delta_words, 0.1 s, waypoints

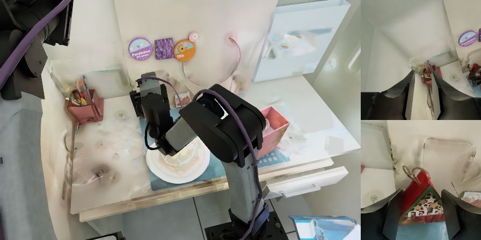R -110 591 567, -26 8 96, 96 -6 27, 58. L -226 218 417, -7 16 99, 91 41 0, 26. Camera 702, -1 79 62, 100 1 0

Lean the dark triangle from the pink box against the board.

R right 2 down 16 away 12 tipnear 2 cw 3 tipleft 1 close 9 L right 1 tipaway 0 open 1
